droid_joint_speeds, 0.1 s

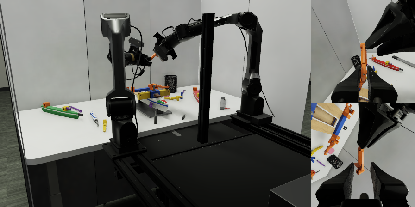R joints 60 94 -72 -71 53 -31, 348 -34 305, 90 6 -43, 33 56 76, 30. L joints -18 99 -54 61 -53 -25, 370 10 273, 42 -90 -10, -88 -39 -26, 9. Camera -816 626 453, 84 -46 -29, -49 -87 -1

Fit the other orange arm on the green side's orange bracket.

[-0.14, 0.09, 0.03, -0.10, -0.21, 0.13, 0.77, 0.00, 0.02, -0.02, 0.00, 0.01, 0.00, 1.00]
